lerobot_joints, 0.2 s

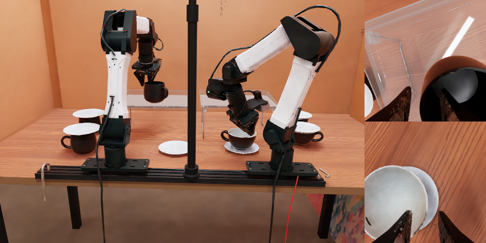R joints 47 74 40 -58 30 109, 182 -180 96, 35 -37 -86, -86 -50 -13, 27. L joints -7 106 102 -68 -5 10, 412 217 214, 31 5 -95, -26 -96 -14, 35. Camera -806 8 443, 95 5 -31, 5 -100 0
{"right_j1.pos": 47.5, "right_j2.pos": 74.1, "right_j3.pos": 39.8, "right_j4.pos": -58.0, "right_j5.pos": 30.3, "right_j6.pos": 108.8, "right_grip.pos": 28, "left_j1.pos": -7.1, "left_j2.pos": 105.8, "left_j3.pos": 101.7, "left_j4.pos": -68.2, "left_j5.pos": -5.4, "left_j6.pos": 10.2, "left_grip.pos": 37}

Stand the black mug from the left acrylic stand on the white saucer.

{"right_j1.pos": 47.5, "right_j2.pos": 74.1, "right_j3.pos": 39.8, "right_j4.pos": -58.0, "right_j5.pos": 30.3, "right_j6.pos": 108.8, "right_grip.pos": 27, "left_j1.pos": -6.6, "left_j2.pos": 105.5, "left_j3.pos": 101.2, "left_j4.pos": -67.8, "left_j5.pos": -4.6, "left_j6.pos": 10.5, "left_grip.pos": 37}
